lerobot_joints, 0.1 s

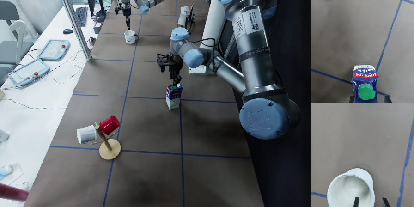R joints 58 -52 71 -76 131 36, 671 -322 118, -1 11 -99, 15 -98 -11, 40. L joints -40 -72 -141 -97 -117 -80, 279 444 244, 1 -1 -100, 33 -95 1, 49. Camera 355 1146 991, 3 -58 -81, -100 -5 0
{"right_j1.pos": 57.6, "right_j2.pos": -52.0, "right_j3.pos": 70.7, "right_j4.pos": -75.6, "right_j5.pos": 130.8, "right_j6.pos": 36.0, "right_grip.pos": 45, "left_j1.pos": -39.8, "left_j2.pos": -71.9, "left_j3.pos": -140.5, "left_j4.pos": -97.0, "left_j5.pos": -117.3, "left_j6.pos": -80.0, "left_grip.pos": 56}

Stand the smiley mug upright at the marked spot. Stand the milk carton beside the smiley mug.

{"right_j1.pos": 55.7, "right_j2.pos": -51.6, "right_j3.pos": 64.9, "right_j4.pos": -69.0, "right_j5.pos": 129.8, "right_j6.pos": 38.1, "right_grip.pos": 46, "left_j1.pos": -36.9, "left_j2.pos": -71.3, "left_j3.pos": -136.5, "left_j4.pos": -102.6, "left_j5.pos": -115.4, "left_j6.pos": -82.3, "left_grip.pos": 55}
